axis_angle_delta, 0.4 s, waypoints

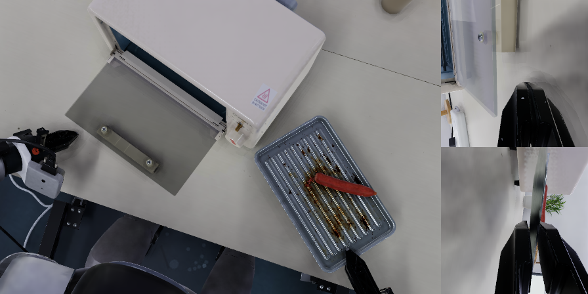R 174 -241 70, 73 67 -15, 10 12 99, 7. L 204 253 19, 65 -46 -60, -60 17 -78, 0. Camera 127 -47 822, 18 7 -98, 35 -94 0

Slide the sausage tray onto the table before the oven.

right position: 5.3 -2.8 -1.5; rotation: -0.65 0.66 -0.37 3.7; gripper: 0.0
left position: 0.1 0.0 0.0; rotation: 0.62 0.65 -0.45 0.4
